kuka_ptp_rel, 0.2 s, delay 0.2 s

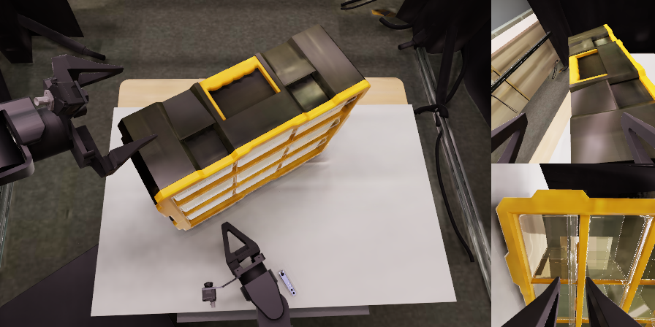R joints -68 28 108 -79 17 -31 -27, 457 43 101, 8 100 0, -1 0 100, 27. L joints 92 -55 -82 137 38 62 -81, 426 223 375, 94 1 -35, -11 -94 -31, 99. Camera 412 -41 776, 22 25 -94, 82 -58 4

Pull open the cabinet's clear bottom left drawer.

R: PTP_REL {A1 -0.07, A2 -1.23, A3 0.01, A4 0.40, A5 -0.03, A6 0.24, A7 0.83}
R: GRIP(27.6)
